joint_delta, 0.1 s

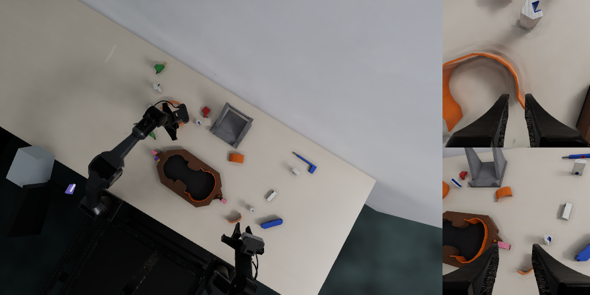R joints -9 55 -47 28 54 -23, 251 -256 241, 60 29 -75, 13 -95 -27, 37. L joints -9 130 -106 -7 64 38, 477 206 72, 13 -12 -98, -70 -72 -1, 20. Camera 399 -84 1314, 7 5 -100, 50 -86 -1

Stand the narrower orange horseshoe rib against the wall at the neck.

R500500500500500500501 L499510502495492508501
